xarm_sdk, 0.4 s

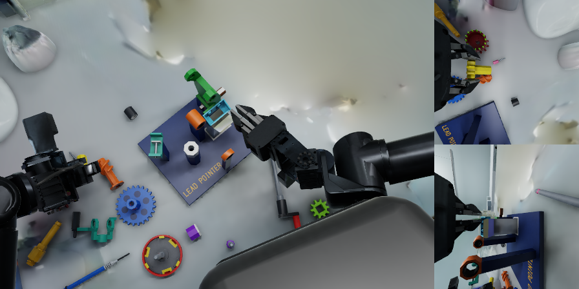R 394 -100 148, 86 30 -41, -34 94 0, 11. L 408 277 97, 26 -4 -96, -4 -100 3, 46. Camera 164 42 907, 23 -9 -97, -36 -93 0
right.set_servo_cartesian([394.5, -99.8, 148.3, -179.3, 65.8, -159.7])
right.set_gripper_position(85)
left.set_servo_cartesian([407.9, 277.1, 96.8, 178.2, -15.3, -1.7])
left.set_gripper_position(364)

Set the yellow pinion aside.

right.set_servo_cartesian([394.5, -99.7, 148.1, -179.4, 65.8, -159.8])
right.set_gripper_position(78)
left.set_servo_cartesian([369.8, 298.7, 71.8, 178.5, -15.9, -6.9])
left.set_gripper_position(165)
